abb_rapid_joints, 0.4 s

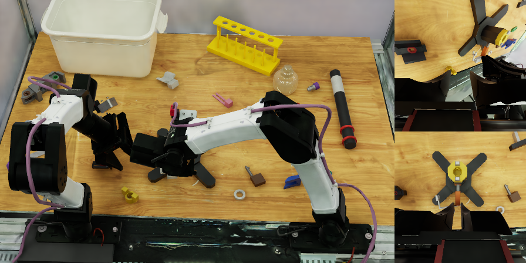R joints 79 115 83 -50 45 79, 166 62 74, 71 -4 -70, -6 -100 0, 13. L joints -2 66 38 -50 31 -15, 169 201 94, 17 -53 -83, 13 -83 55, 51. Camera -668 0 1199, 64 2 -77, 3 -100 0
T_ROB_R: MoveAbsJ [79.3,114.6,82.6,-49.9,45.0,78.6], vmax, fine, tool0;
T_ROB_R: g_MoveTo 13.1;
T_ROB_L: MoveAbsJ [-2.3,66.3,38.2,-49.5,31.3,-15.3], vmax, fine, tool0;
T_ROB_L: g_MoveTo 51.4;

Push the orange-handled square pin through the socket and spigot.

T_ROB_R: MoveAbsJ [81.1,114.3,79.2,-46.1,44.6,76.9], vmax, fine, tool0;
T_ROB_R: g_MoveTo 0.0;
T_ROB_L: g_MoveTo 51.3;
